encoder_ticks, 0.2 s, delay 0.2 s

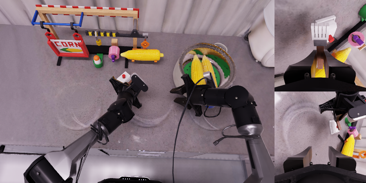R joints 1 98 -85 44 65 35, 397 -151 165, 31 62 -72, 61 45 66, 35. L joints -40 116 -93 42 42 -19, 464 37 88, 72 -1 -69, 49 71 51, 12. Camera 139 0 772, 40 -1 -91, 3 -100 2
2064,3163,1081,2550,2784,2443,35,1591,3368,992,2521,2526,1831,12

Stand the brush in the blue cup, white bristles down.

2068,3132,1076,2560,2818,2446,34,1449,3323,1036,2687,2463,1789,0
